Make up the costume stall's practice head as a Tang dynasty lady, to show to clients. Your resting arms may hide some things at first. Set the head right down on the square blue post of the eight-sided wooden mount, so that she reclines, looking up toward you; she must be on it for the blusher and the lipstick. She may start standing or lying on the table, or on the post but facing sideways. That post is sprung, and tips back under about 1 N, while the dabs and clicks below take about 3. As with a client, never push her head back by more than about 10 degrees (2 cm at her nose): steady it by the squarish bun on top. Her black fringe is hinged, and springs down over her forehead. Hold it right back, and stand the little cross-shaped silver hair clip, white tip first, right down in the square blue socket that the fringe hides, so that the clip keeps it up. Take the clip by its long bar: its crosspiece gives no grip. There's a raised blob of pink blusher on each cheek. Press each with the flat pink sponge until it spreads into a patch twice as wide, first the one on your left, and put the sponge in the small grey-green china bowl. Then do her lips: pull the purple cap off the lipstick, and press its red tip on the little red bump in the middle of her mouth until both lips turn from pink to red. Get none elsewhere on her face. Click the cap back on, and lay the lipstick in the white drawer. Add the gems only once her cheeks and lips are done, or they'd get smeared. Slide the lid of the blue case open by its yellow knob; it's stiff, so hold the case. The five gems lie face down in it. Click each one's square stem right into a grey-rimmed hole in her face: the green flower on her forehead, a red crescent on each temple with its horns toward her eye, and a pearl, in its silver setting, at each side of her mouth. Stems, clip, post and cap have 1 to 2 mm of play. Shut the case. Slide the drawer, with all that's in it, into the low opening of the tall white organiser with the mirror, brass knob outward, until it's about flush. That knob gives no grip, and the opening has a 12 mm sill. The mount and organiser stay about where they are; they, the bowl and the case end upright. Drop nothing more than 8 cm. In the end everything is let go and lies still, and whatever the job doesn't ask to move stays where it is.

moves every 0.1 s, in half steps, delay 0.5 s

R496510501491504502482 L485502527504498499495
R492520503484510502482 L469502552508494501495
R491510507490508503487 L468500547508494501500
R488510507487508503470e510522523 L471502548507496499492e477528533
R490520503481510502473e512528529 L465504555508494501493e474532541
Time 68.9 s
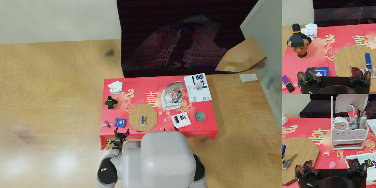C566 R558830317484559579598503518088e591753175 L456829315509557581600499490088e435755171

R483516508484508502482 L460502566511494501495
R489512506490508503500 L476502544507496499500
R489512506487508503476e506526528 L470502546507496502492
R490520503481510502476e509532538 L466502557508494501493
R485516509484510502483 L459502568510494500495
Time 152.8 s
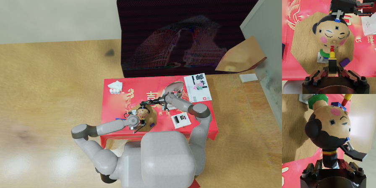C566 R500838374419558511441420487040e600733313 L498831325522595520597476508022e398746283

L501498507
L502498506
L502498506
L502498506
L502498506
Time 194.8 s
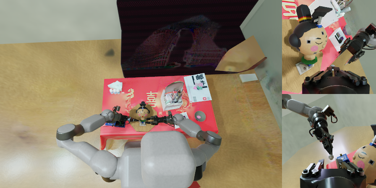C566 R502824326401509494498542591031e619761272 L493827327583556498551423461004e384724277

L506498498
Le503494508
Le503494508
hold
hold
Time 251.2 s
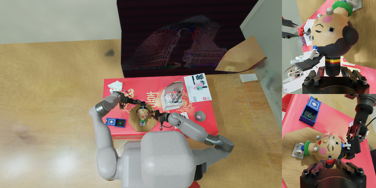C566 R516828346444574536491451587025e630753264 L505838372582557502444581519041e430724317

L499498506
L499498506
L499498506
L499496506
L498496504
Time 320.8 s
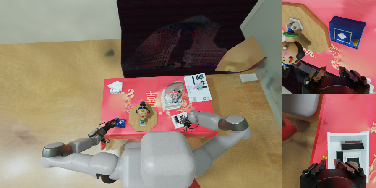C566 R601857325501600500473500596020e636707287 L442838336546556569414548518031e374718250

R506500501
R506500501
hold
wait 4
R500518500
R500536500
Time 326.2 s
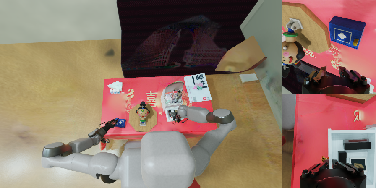C566 R583862339502600501485499599008e625716300 L442838336546556569414548518031e374718250

R497500515
R499500508
hold
hold
hold
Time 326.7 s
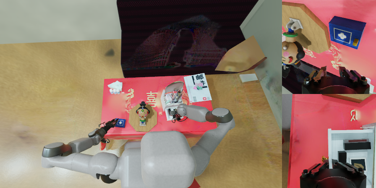C566 R583862343502600501485499599008e624716301 L442838336546556569414548518031e374718250

R497500522
R494500545
R491500560
R494500558
R498506540
R501508524
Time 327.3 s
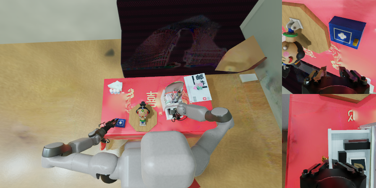C566 R582863345502600500485500599008e622717303 L442838336546556569414548518031e374718250

R502510506
R500506503
R498504501500502500514
R498502501500502500510
R500500500500500500507
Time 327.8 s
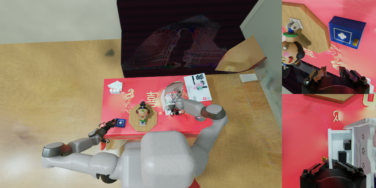C566 R581863356502600501485499599008e616718307 L442838336546556569414548518031e374718250

hold
hold
hold
R502472496501502502500
R502444496
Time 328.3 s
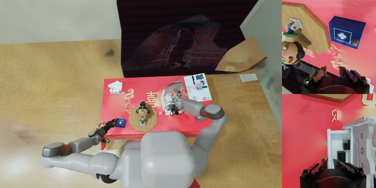C566 R580864357502600501485499599016e617718307 L442838336546556569414548518031e374718250

R501458494506518508509
R496488488510530513509e549508452
R502504476508534514515
R496502478509534518511
R496500482511534517515
R501504482509534515511
R497502480509532515514
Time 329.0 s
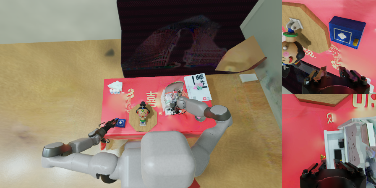C566 R581856357497600506498494600023e623716302 L442838336546556569414548518031e374718250

R501502482509534515510
R500502480509534515506
R498502481509534515500
R498502481509532518500
R496502482511532517500
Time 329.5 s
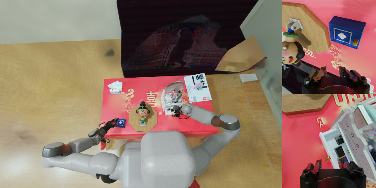C566 R581856354486597520531486594044e633719288 L442838336546556569414548518031e374718250

R500508487509534515500
R494514489508534517500
R499518496509534515500
R500520497509534515500
R500520497509532515500
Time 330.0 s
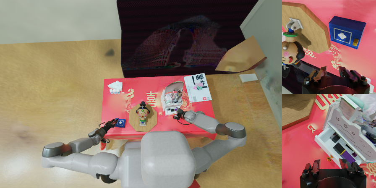C566 R581856351481592535561483578050e638722278 L442838336546556569414548518031e374718250

R497522500509532515500
R500522500509534515500
R500522500509534515500
R502522499509534515500
R500522500509534515500
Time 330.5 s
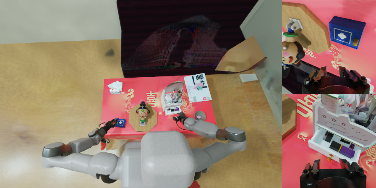C566 R580860351480584550584488553050e639728273 L442838336546556569414548518031e374718250

R498518514506526511500e485540491
R495514526505516506500e485534497
R498506542502508503500
R497504545
R496498556
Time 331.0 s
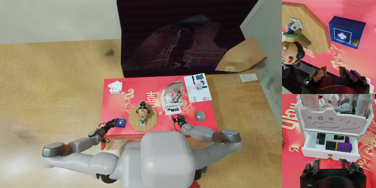C566 R580864352486576564597498523050e637735272 L442838336546556569414548518031e374718250

R493498559
R494498551
R497498545
R500500526
R502500509e498508494
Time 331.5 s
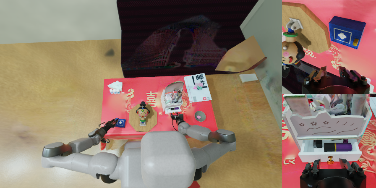C566 R579866362489575565599501516050e633741274 L442838335546556569414548518031e374718250

R504486479e514494479
R507472457
R508458438
R503452429
R500464442
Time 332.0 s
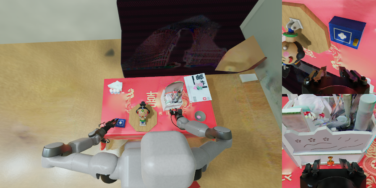C566 R577866371489575566599501516050e631742276 L442838335546556569414548518031e374718250

R494478459
R495490481
R500500490
R499502496
R499502496
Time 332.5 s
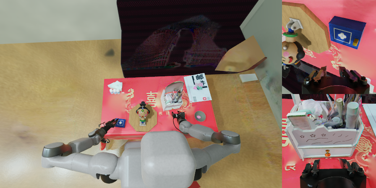C566 R581856358489575566599500516050e637736270 L442838335546556569414548518031e374718250

R499502496
R501502494
R501502494
hold
hold
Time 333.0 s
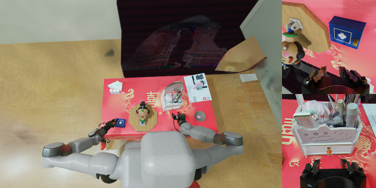C566 R580854356489574566599501516050e639734268 L442838335546556569414548518031e374718250

hold
hold
hold
hold
hold
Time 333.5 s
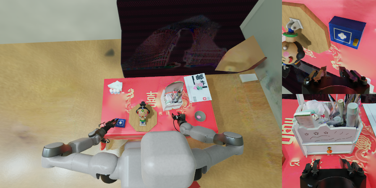C566 R580855356489575566599501516050e639734268 L442838335546556569414548518031e374718250

hold
hold
hold
hold
hold
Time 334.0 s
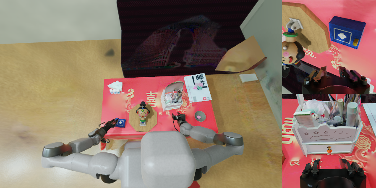C566 R580855356489575566599501516050e639734268 L442838335546556569414548518031e374718250

done
